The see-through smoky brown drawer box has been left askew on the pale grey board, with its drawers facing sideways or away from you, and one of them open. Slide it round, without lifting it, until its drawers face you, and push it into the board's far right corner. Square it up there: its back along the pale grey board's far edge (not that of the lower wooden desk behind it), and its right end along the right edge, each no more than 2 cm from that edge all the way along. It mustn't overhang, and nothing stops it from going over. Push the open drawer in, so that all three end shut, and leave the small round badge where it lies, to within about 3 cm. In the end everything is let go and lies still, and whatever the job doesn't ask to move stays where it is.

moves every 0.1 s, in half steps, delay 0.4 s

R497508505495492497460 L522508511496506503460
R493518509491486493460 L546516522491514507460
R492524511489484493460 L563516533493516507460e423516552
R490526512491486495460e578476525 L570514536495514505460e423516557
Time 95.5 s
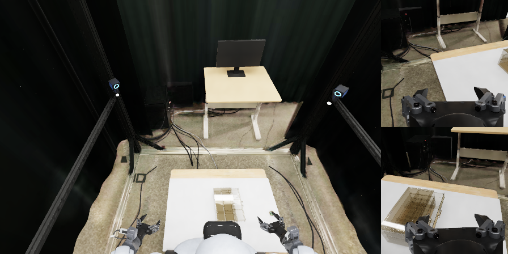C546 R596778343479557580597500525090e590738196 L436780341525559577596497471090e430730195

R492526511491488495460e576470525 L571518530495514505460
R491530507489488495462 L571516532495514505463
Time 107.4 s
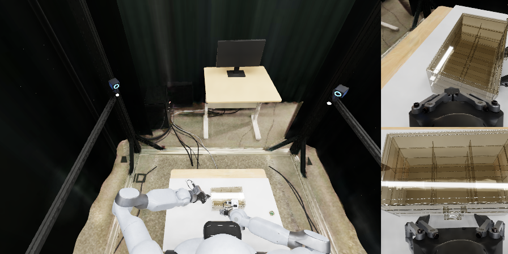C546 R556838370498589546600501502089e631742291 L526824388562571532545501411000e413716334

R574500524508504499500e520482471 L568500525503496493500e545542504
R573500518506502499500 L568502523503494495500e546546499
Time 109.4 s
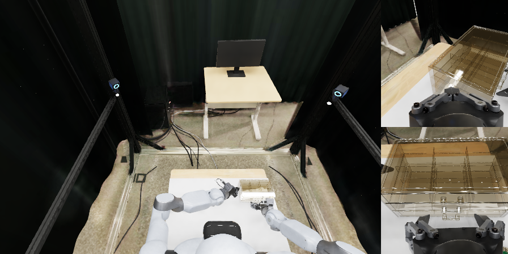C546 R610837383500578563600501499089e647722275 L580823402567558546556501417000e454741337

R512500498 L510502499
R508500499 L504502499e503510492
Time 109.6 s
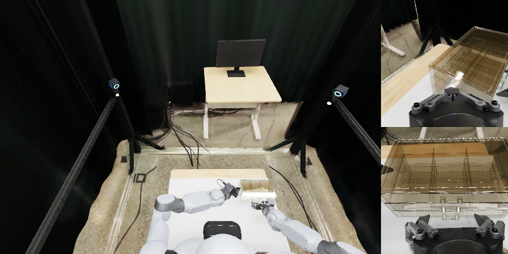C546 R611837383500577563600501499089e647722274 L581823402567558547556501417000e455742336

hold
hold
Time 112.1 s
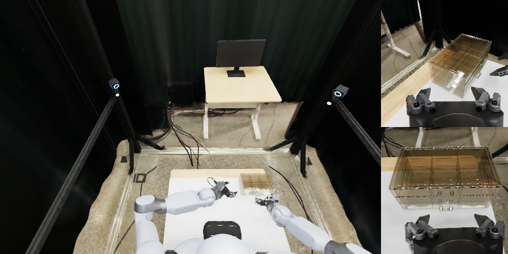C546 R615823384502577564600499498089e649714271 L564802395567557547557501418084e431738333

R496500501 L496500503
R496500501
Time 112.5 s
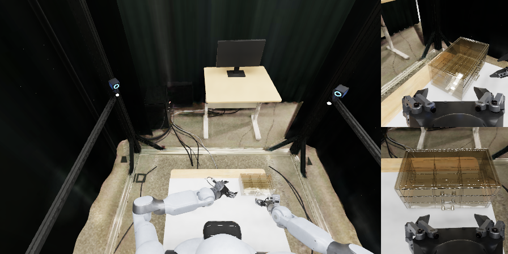C546 R614822383501577564600499499089e650713270 L564801394568557547556500417089e429738332

hold
hold
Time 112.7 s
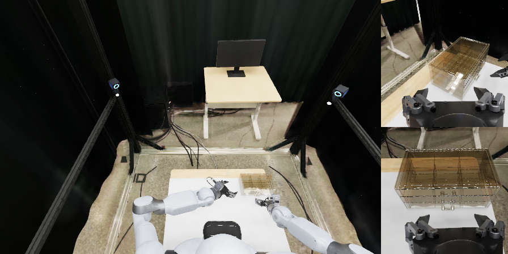C546 R614822383501577564600500499089e650713270 L564801395568557547557501418089e429738332

hold
hold
hold
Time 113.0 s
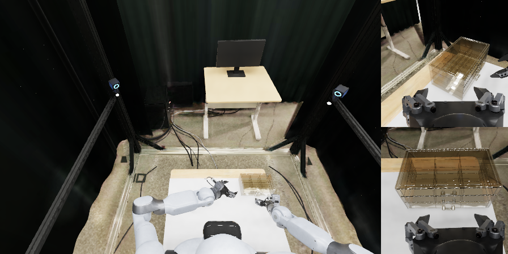C546 R614822383501577564600500499089e650713270 L564801395568557547557501418089e429738332

hold
hold
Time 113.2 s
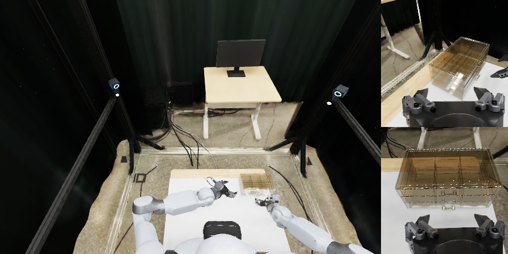C546 R614822383501577564600500499089e650713270 L564801395568557547557501418089e429738332

hold
hold
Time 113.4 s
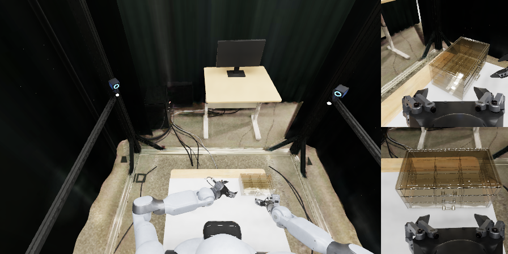C546 R614822383501577564600500499089e650713270 L564801395568557547557501418089e429738332

hold
hold
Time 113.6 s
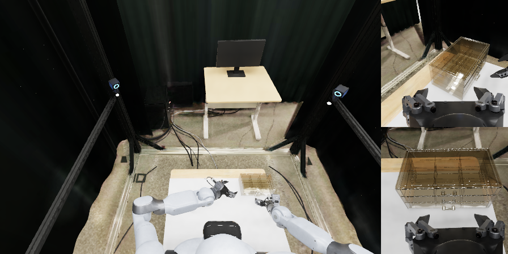C546 R614822383501577564600500499089e650713270 L564801395568557547557501418089e429738332

hold
hold
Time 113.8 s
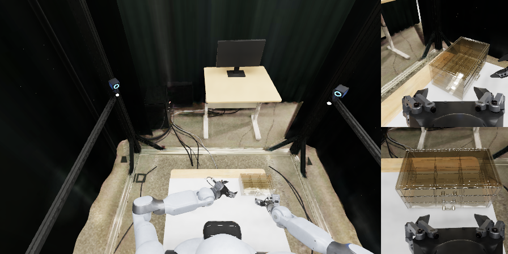C546 R614822383501577564600500499089e650713270 L564801395568557547557501418089e429738332

done
